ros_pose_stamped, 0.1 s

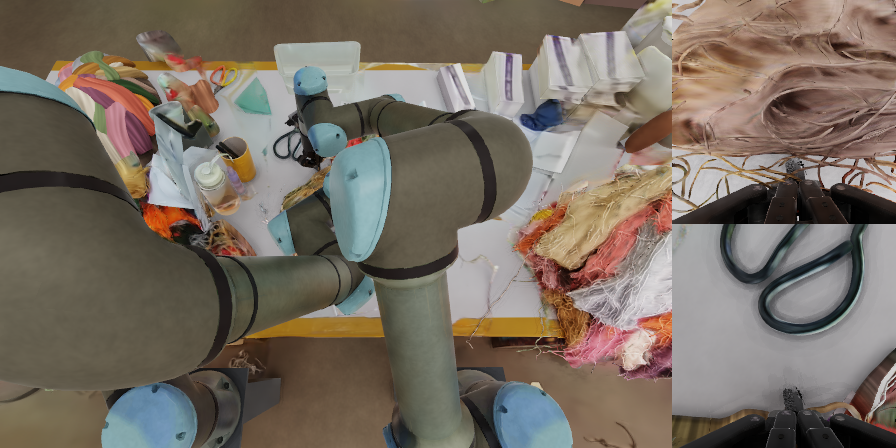R 644 63 26, 0 0 -100, 68 -73 0, 0. L 380 -8 24, 0 0 -100, 59 -80 0, 0. Camera 78 7 813, 42 0 -91, 0 -100 0
right_pose: {position: {x: 0.6435, y: 0.0628, z: 0.0261}, orientation: {x: -0.931, y: -0.366, z: 0.001, w: 0.002}}
right_gripper: {position: 0.0000}
left_pose: {position: {x: 0.3796, y: -0.0077, z: 0.0241}, orientation: {x: 0.950, y: 0.313, z: -0.001, w: 0.001}}
left_gripper: {position: 0.0000}

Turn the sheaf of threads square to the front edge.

right_pose: {position: {x: 0.6321, y: 0.0519, z: 0.0244}, orientation: {x: -0.934, y: -0.358, z: 0.001, w: 0.002}}
left_pose: {position: {x: 0.3870, y: 0.0028, z: 0.0238}, orientation: {x: 0.952, y: 0.305, z: -0.001, w: 0.001}}
left_gripper: {position: 0.0002}
